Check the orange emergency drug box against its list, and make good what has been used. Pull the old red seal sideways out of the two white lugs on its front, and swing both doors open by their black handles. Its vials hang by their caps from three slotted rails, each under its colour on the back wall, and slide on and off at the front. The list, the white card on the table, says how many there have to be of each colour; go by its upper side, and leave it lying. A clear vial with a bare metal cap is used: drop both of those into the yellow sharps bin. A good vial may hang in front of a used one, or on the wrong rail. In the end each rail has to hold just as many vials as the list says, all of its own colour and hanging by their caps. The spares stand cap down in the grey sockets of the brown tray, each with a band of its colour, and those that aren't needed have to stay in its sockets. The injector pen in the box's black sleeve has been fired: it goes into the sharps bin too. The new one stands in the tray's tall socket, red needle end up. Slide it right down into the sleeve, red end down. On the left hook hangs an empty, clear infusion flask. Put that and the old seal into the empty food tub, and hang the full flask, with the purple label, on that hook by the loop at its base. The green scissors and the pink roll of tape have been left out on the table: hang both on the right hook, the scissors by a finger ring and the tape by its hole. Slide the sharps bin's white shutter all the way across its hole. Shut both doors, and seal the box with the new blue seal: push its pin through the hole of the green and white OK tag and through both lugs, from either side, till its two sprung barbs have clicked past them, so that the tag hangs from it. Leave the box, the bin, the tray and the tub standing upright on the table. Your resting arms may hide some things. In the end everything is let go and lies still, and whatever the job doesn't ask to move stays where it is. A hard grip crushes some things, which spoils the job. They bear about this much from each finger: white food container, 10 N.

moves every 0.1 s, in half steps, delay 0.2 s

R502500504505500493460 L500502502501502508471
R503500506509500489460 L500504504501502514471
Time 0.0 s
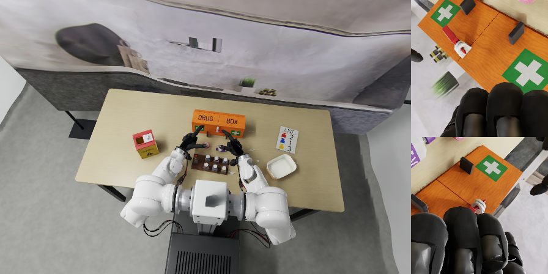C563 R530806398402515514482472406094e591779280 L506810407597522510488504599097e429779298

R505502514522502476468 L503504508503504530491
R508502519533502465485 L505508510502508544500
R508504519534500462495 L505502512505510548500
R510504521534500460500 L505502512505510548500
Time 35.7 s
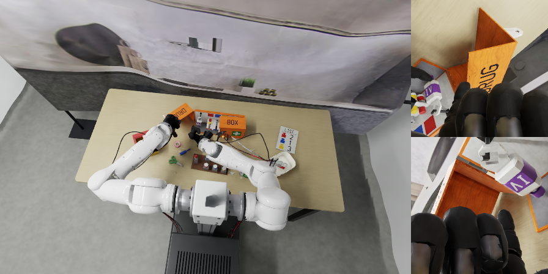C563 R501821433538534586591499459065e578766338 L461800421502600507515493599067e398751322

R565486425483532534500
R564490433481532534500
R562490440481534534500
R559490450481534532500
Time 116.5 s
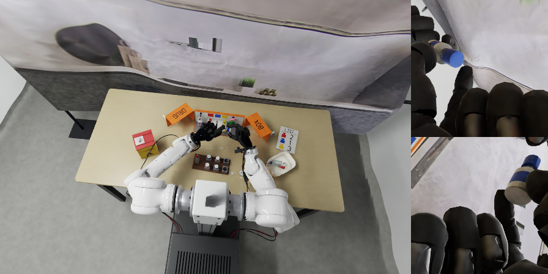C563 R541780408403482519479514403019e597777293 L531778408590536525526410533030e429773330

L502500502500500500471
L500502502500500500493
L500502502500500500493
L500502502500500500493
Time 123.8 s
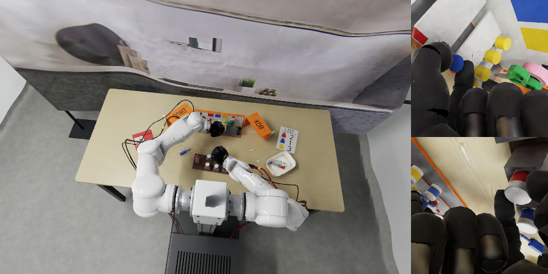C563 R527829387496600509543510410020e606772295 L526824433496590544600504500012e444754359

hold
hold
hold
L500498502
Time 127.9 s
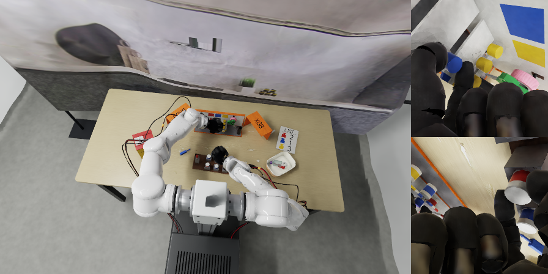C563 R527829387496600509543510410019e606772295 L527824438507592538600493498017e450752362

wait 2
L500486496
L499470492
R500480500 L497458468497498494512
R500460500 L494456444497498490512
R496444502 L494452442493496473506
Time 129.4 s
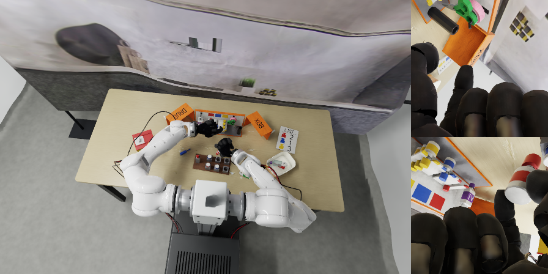C563 R529808390465594505533518407019e611768292 L526798419554579530579440513028e425762344

R519460528497510553490 L496450460489490453500
R517460526495510553490 L496452460489490453500
R517460526495510553490 L498452460489492453500
R517460526497510553490 L500450460489492453500
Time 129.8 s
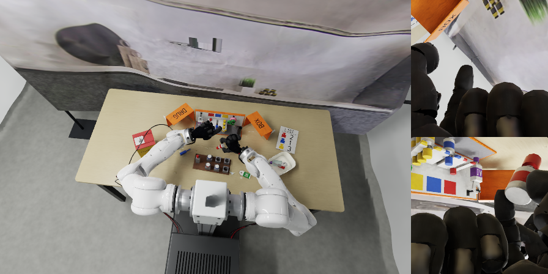C563 R532800395433574505519524405019e611768289 L525787411576558530553418523028e422768333

R517462526497510553490 L500450460487490453500
R516462524497508553490 L499464470490494465500
R515460525497508553490 L500478480494496479500
R515458527497510553490 L499488494497496490500
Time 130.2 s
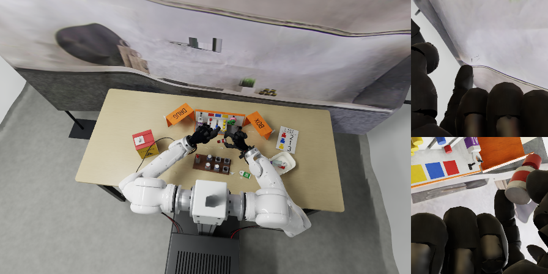C563 R536793400410543508503525403019e606772288 L525776404589533531523408532028e424773325

R515456529497510553490 L502496496
R515456529497510553490
R515456527497510553490
R510466519498506538490
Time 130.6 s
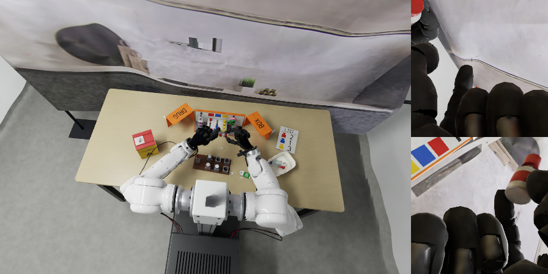C563 R539786404401506514488519403019e599776289 L525775402591528532516407534028e425775322

R505474514500504522490
R503482510503502510490
R498486504
R498488504
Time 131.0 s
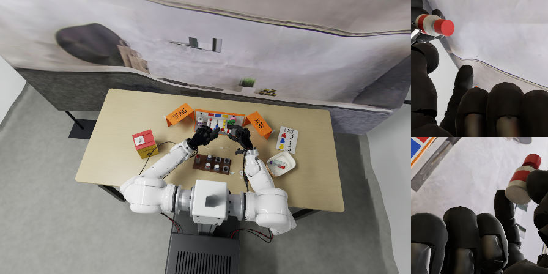C563 R541781407403484518480513403019e593779290 L525775402591527532516407534028e425775322

R498488502
R498488502
R498488502
R498490502
R500494502
hold
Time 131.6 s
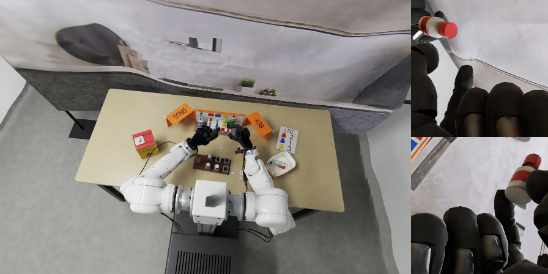C563 R541780408403483518480513403019e593779290 L525774402591527532516407534028e425775322

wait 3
L516510517500508500500
L531522531498514498500
L531522531498508500500
L526516522
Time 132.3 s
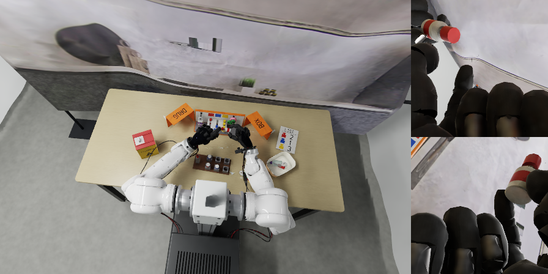C563 R541780408403482518479514403019e593779290 L527775404592526529516407534028e427775324

L519512510
L513508507
L506506501500500502471
L504504500500500502471
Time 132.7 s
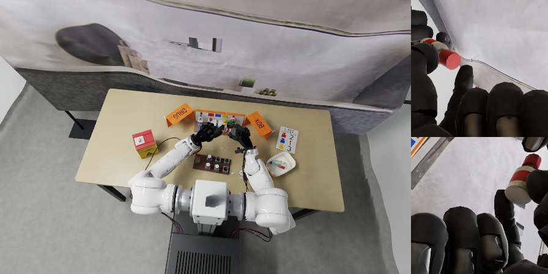C563 R541780408403482518479514403019e593779290 L531778408593526527516407534028e433775329

L502504500500502502493
L502504500500502502493
L502504500500500500493
L502504498
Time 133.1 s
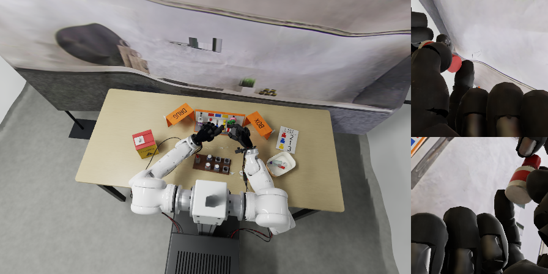C563 R541780408403482518479514403019e593779290 L531778408593526527517407534012e434775329

hold
hold
hold
hold
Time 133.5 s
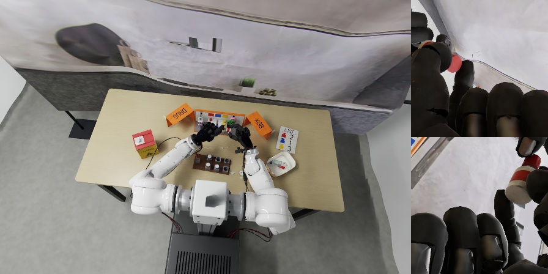C563 R541780408403482518479514403019e593779290 L532778408593526527516407534012e434775329

hold
R500500500498500500519
R500500500498500500519
R500500500500500500512
R500502500 L498496504
L498496504
L498496504
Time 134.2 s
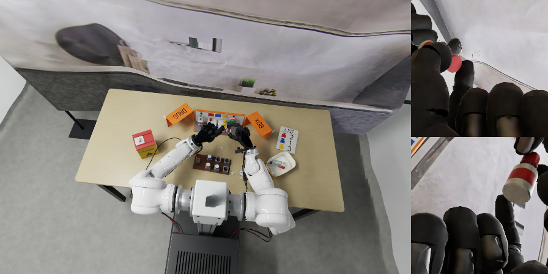C563 R541779408403482518479514403032e593779290 L532779408592527527517407534012e434776329

L498496502
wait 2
R532508497
R563514492502500496500
R553522487504496476496 L488498501500500502493
R524524480508490459500 L474498503
R502520476511488453500 L468518505506502523493
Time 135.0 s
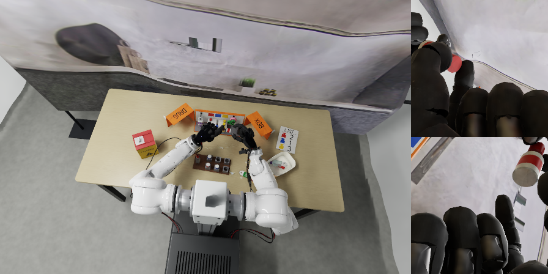C563 R548781407402486517481515403032e597777289 L532778408593527527517407534012e433775329

R494518477511488451500 L472538505510506543493
R485518475509490453500 L475542507513508549493
R481520474509490453500 L480542504515508549493
R469524471509488453500 L480546506515508549493
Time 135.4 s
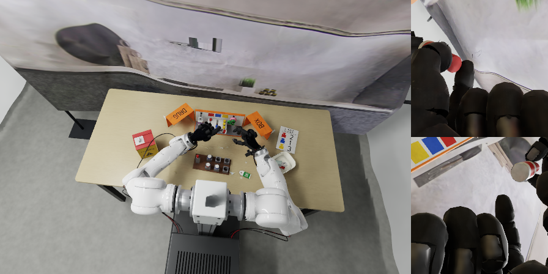C563 R548786402402520509497526404032e605773288 L526784409586544526536412529012e426771331

R461526470509488451500 L481548510515508549493
R446530463509488451500 L482550518513506551493
R436532460509488453500 L484552522513506551493
R422536460507488453500 L485556530515508549493
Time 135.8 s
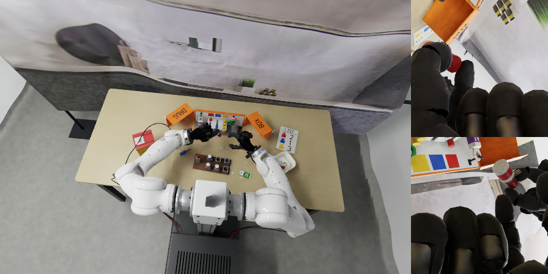C563 R541793396416554505515531406032e609769287 L522794411566570528567428518012e420765336

R416536462507490453500 L485560536515508549493
R410528469508488455500 L486566546513506549493
R409522475508488455500 L489566547513506549493
R408518483509488453500 L489568551513506549493
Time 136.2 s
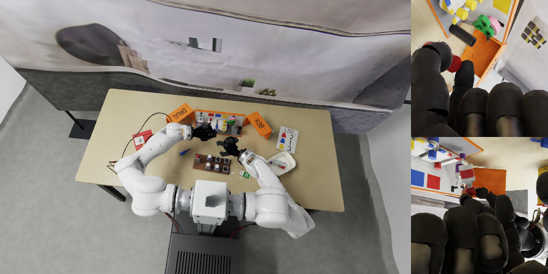C563 R526802389441581503532527409032e608770287 L518807418539586534590456509012e421760343

R404514487510486455500 L489568551513508549493
R403512494510486455500 L492550537510506535493
R403512498507488453500 L496530524506504521493
R427508497505490467500 L497518510503502512493
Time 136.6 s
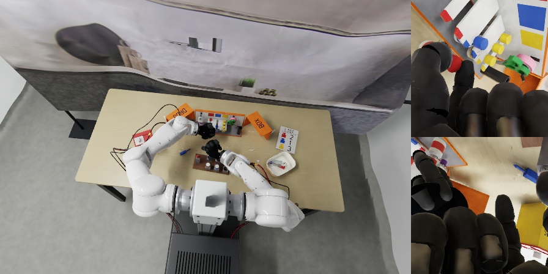C563 R509808385474596505548517414032e600775296 L516820427510591540599488502012e429756352

R451504497504492481500 L498508502
R484506502503496490500 L498504498
R492502501
hold
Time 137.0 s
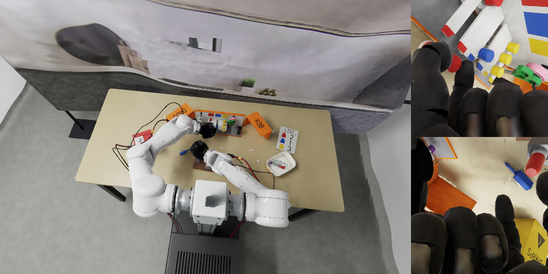C563 R496809385494600507555509417032e590779305 L515823430504591542600495500012e432755355

hold
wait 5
R498526496
R497552494
R499554492
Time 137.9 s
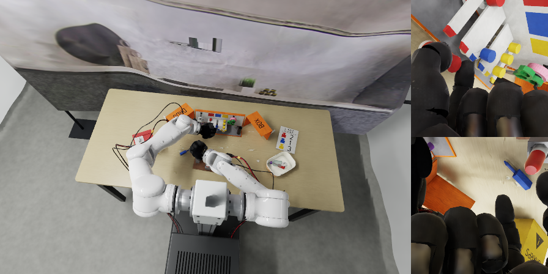C563 R496810385495600508556510418031e589779306 L515823429504591542600496500012e432755355

R501540494
R502524498
R500516498
R500508498498502500470
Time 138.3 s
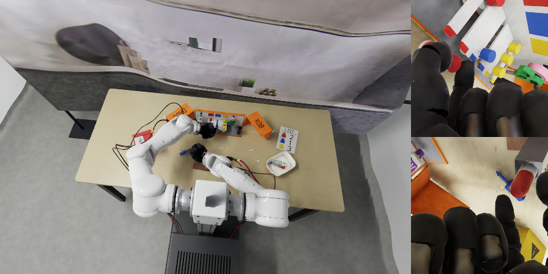C563 R496818385495600508556509418031e589779305 L515823429504591542600496500012e432755355

R500504498498502500470
R500502498498502500490
R500502498500502500490
R500502498500500500490
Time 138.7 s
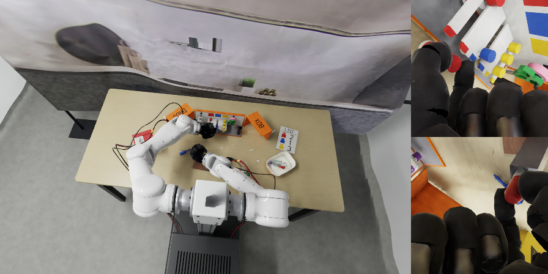C563 R496820385496600508556509418013e589779305 L515823429504591542600496500012e432755355

hold
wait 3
L501500506
L501500512
L501500514
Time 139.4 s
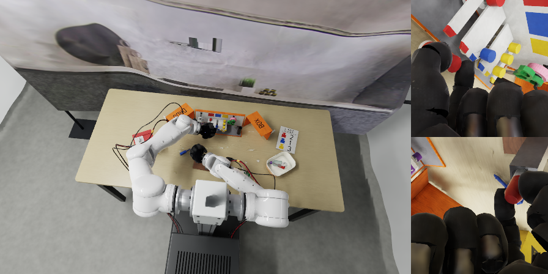C563 R496820385495600508556509417013e589779305 L515824429503591542600496500012e432755355

L503498514
L504500516
L503498514
L503498514
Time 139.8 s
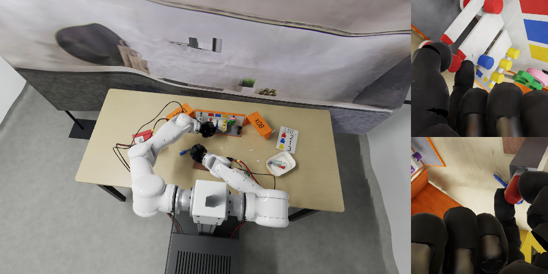C563 R496820385495600508556509417013e589779305 L515824432503591542600496500012e434755356

L503498514
L503498512
L503500514
L503500514
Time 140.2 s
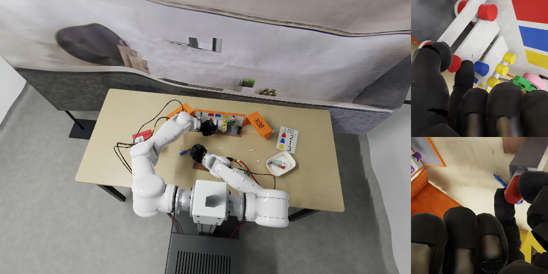C563 R496820385495600508556509417013e589779305 L515824434503591542600496500012e436754357

L503500512
L503500514
L502500516
L501498514
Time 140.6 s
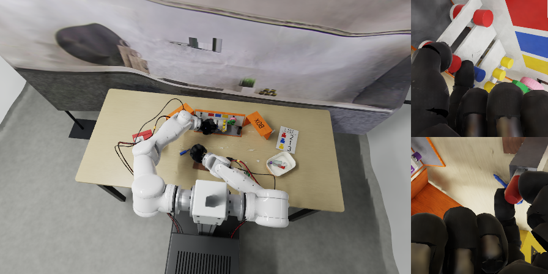C563 R496820385495600508556509417013e589779305 L516824437503591542600496500012e439753359

L501498508
L500498504
hold
hold
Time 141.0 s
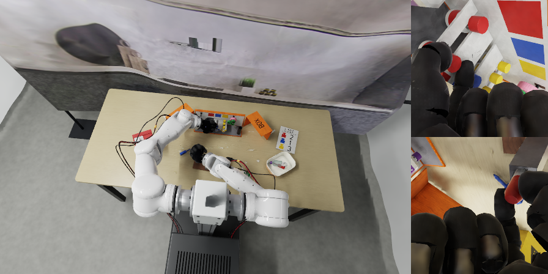C563 R496820385495600508556509417013e589779305 L516824439503591542600496500012e441753360

R500494502
R498486502
R498464504
R499442506
R497432510
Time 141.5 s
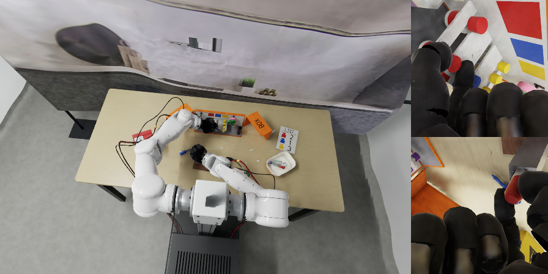C563 R496819384496600506556507418013e589779305 L516824439504591542600496500012e441753360

R497432508
R499432508 L500500500500500500514
R499430508 L500500500500500500512
R499436508502502504490 L500500500500500500508
